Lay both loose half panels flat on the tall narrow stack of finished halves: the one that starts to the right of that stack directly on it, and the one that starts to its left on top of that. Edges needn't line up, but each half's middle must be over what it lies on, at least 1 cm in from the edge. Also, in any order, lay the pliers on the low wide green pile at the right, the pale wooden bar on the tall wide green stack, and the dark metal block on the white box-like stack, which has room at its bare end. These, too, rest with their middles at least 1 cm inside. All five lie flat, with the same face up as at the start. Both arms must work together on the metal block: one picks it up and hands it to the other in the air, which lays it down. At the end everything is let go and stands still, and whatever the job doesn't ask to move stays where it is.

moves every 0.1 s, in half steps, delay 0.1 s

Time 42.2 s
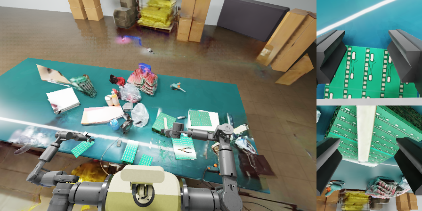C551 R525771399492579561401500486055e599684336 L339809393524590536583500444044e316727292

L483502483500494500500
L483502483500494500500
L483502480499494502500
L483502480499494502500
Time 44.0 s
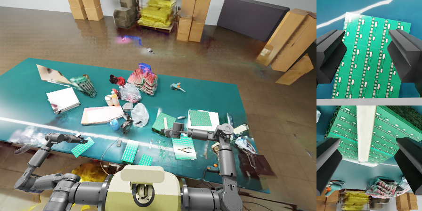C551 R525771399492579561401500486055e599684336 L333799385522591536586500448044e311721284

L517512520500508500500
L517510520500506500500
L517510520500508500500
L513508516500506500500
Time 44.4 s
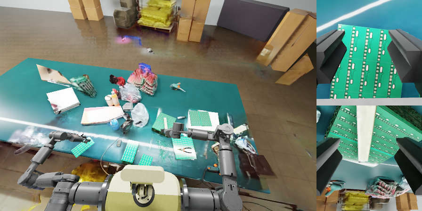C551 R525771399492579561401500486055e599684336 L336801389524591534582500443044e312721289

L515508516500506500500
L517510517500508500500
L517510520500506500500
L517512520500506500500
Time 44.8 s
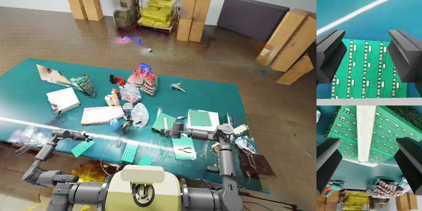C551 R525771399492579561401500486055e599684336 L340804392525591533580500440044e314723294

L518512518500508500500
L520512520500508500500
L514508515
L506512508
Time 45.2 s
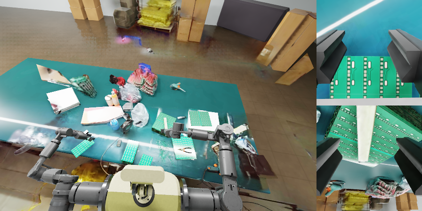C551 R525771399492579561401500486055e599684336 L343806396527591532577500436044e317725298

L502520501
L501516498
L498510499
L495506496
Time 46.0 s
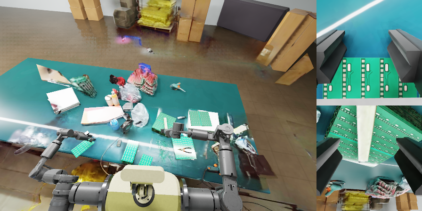C551 R525771399492579561401500486055e599684336 L343810395528590533576500435044e317726296

L485502477
L489502482
L489502482
L484500479
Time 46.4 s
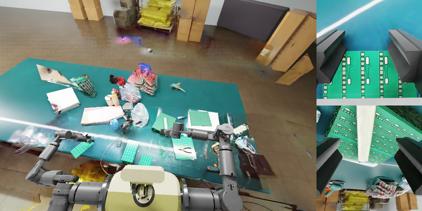C551 R525771399492579561401500486055e599684336 L340810391528590533576500435044e315725293

L489502482
L489502482
L484500479
L489502482
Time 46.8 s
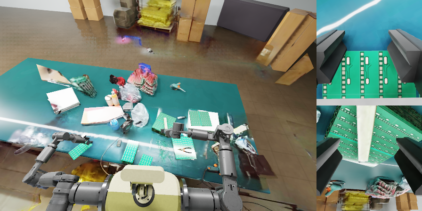C551 R525771399492579561401500486055e599684336 L337810387527591533577500436044e314724289

L489502482
L484502479
L489502482
L495496490
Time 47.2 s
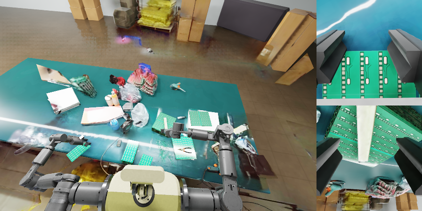C551 R525771399492579561401500486055e599684336 L335810384527590533577500436044e312723286

L497490495
L492446488
L487406481
L491438489
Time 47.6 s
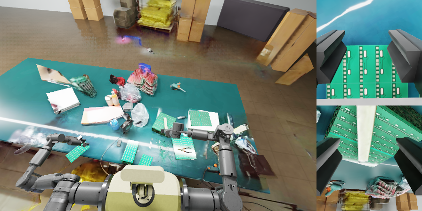C551 R525771399492579561401500486055e599684336 L333799381527591533577500436044e311720284

L498488496
hold
hold
hold
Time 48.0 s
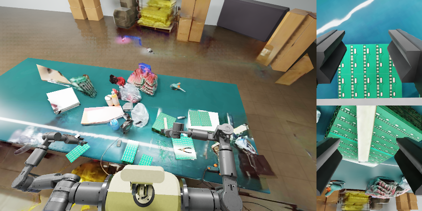C551 R525771399492579561401500486055e599684336 L332797381527591532576501435044e310716284

hold
L530474515500502500507
L560450528500502500507
L571436537502502501506
L568438537
L570438539
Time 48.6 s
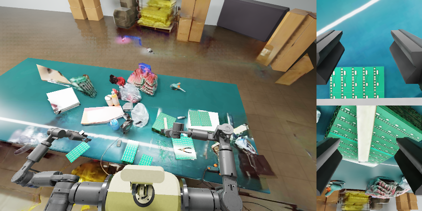C551 R525771399492579561401500486055e599684336 L346787387527591531577499436049e310712291

L571436537
L571436537
L571436540
L542462525
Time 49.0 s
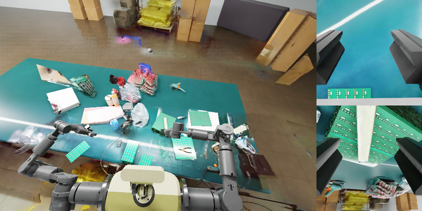C551 R525772399492579561401500486055e599684336 L361774394527591531577500436049e313711301

L512486508
hold
hold
hold
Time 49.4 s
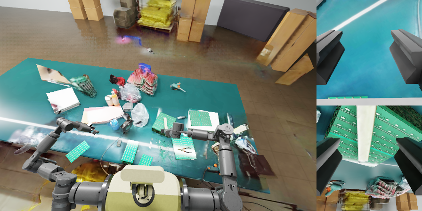C551 R525772399492579561401500486055e599684336 L363772395527591532576500435049e315712305

hold
L504508498497498500500e503506503
L516530490493496502500e512526513
L534556482487494502500e527550523
L550574472480490504500e544572535
L564584468478484507500e561586542
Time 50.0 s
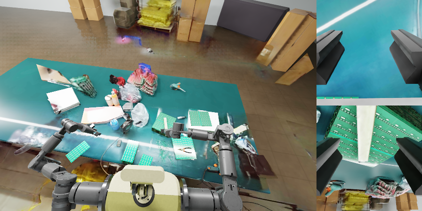C551 R525772399492579561401500486055e599684336 L369783392523594525580496440049e321721309

L577584466479482509500e580596542
L585576465482478511500e595598539
L592564466485474511500e609596535
L595546468491472511500e618588528
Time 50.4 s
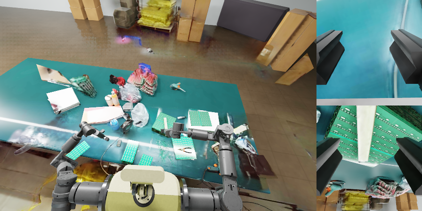C551 R525772399492579561401500486055e599684336 L386799384512598514590495457049e340739317

L596528471495470509500e624576522
L592512473496468507500e622562515
L582498475499468504500e613546510
L566492478500474503500e595534502
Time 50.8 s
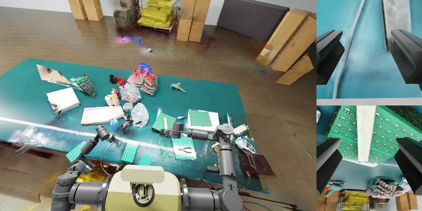C551 R525772399492579561401500486055e599684336 L404802378503599513598500480049e363753321

L550490482500480503500e572522501
L530492489500488500500e543512500
L511496496e515504497
hold
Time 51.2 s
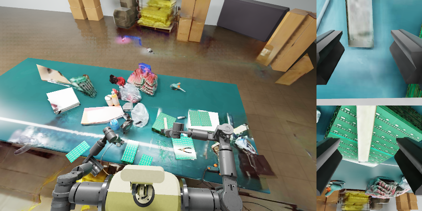C551 R525772399492579561401500486055e599684336 L412801376502599513599500489049e374757321

hold
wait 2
L493510499500498500500
L486520498
L487520497500498500500
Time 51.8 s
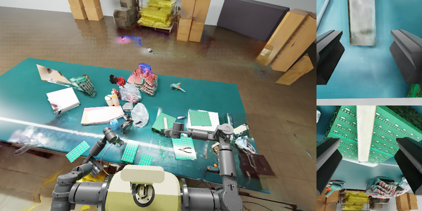C551 R525772399492579561401500486055e599684336 L410803375501599513600500490049e374758320

L494522500
L499526502
L499528502
L500518500
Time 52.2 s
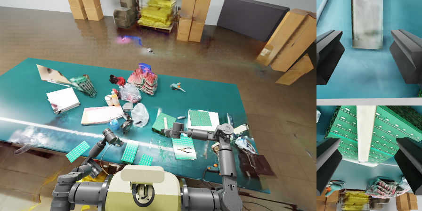C551 R525772399492579561401500486055e599684336 L409808375501599513600500491049e372759318

L500510500
L500508500
L500506500500500500460e510506495
L500502500500500500460e511504496
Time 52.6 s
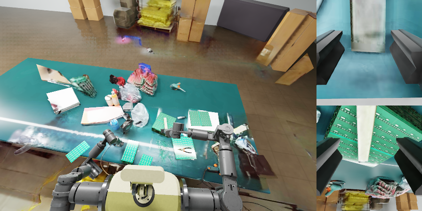C551 R525772399492579561401500486055e599684336 L409810376501599514600500491040e372760317

L503500500500500500460
L500500500500500500467
L500500500500500500467
L500500500500500500467
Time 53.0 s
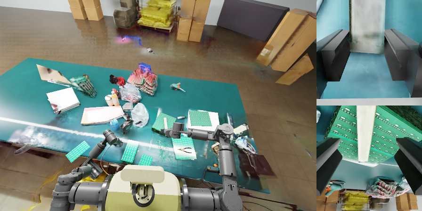C551 R525772399492579561401500486055e599684336 L409809376501599514600500490034e373760317

L500486500
L500470500
L506448508
L516432519
L519426521
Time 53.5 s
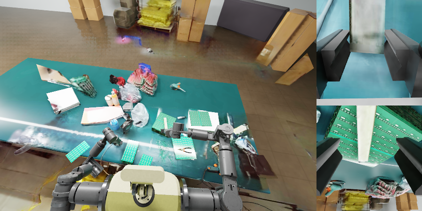C551 R525772399492579561401500486055e599684336 L410800377500599513600501491034e375757321

L519426521
L512456513
L505486504
hold
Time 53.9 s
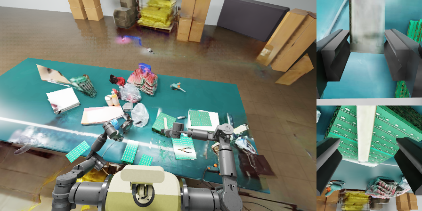C551 R525772399492579561401500486055e599684336 L413790380501599514600500491034e380752328

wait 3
L506500500500504500490e503498503
L521494500500514500490e508494506
L544486498498530499490e515486516
L565480495497544497490e524480521
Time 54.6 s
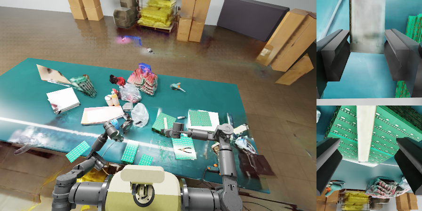C551 R525772399492579561401500486055e599684336 L416790379502599512598500480034e381750329

L580472489500556497490e529476525
L594466483501566496490e533470529
L599462477500574497490e538464530
L601456471500580497490e542458531
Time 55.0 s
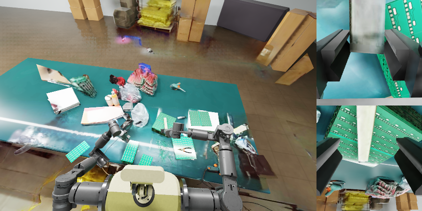C551 R525772399492579561401500486055e599684336 L435783375510599508577498436034e388744335

L599454464503582497490e543456529
L595454457503582497490e543454526
L586454452503580500490e543450526
L577456450503578500490e543450524
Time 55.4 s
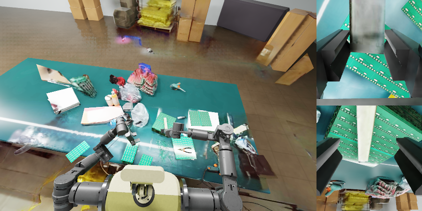C551 R525772399492579561401500486055e599684336 L455774367514599501525498403034e397735340

L567460449503574500490e540452518
L556464450503566500490e535456514
L543470455502558501490e531460510
L531476464502546501490e525468508
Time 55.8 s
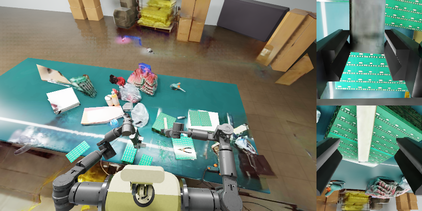C551 R525772399492579561401500486055e599684336 L467767356513599495474499403034e404727344

L523482473502532501490e519476506
L514490483500520500490e510486503
L505496494500508500490e504496501
hold
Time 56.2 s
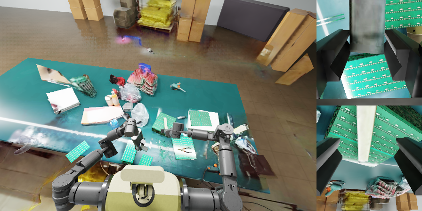C551 R525772399492579561401500486055e599684336 L470765352512599494459499409034e407723345

hold
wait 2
R485494493502492501500e507496498
R448484466502470504500e514486496
R405470427503442505500e521474491
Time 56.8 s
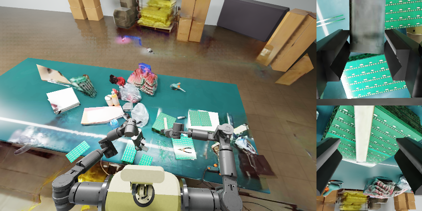C551 R521771395485579559403499477055e601683335 L470765352512599494459499409034e408723345

R379456386506424505500e526464488
R373448350509416508500e526460485
R390446327511416509500e528458482
R417448326511426509500e527462481
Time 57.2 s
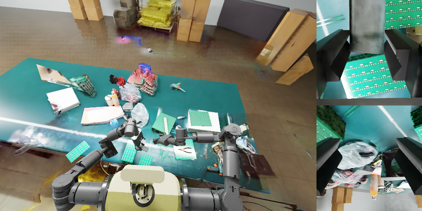C551 R495761365448574544434498425055e606676333 L470765352512599494459499409034e408723345

R445458353508442509500e521472484
R470474406505464507500e513484490
R490490465502488501500e505494497
R500498494
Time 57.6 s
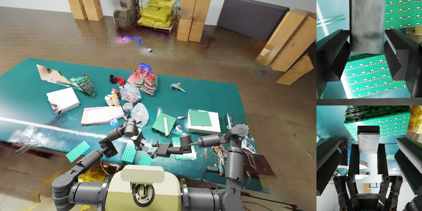C551 R487755344435570529458499409055e610672330 L470765352512599494459499409034e408723345

hold
hold
hold
R481516510e482516511
R445548527e446544530
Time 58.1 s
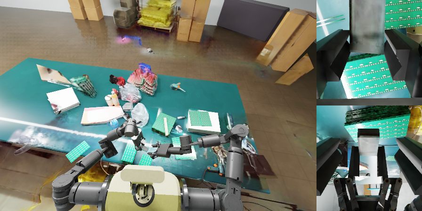C551 R486756345435570530457500409055e607673332 L470765352512599494459499409034e408723345

R437556525e437550530
R466530505e467526514
R493508499
hold
